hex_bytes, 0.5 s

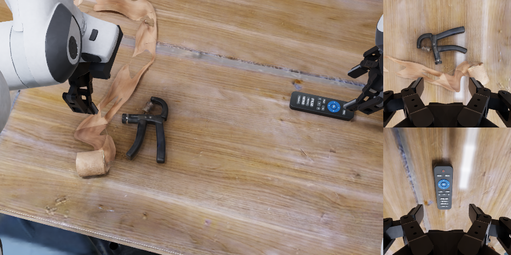R 326 931 513, -44 89 9, -23 -1 -97, 70. L -178 874 477, 16 99 -4, -23 0 -97, 70. Camera 1043, 0 91 42, 100 0 0

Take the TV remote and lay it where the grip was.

80D7FA8018008008002E78008008008008008002BF
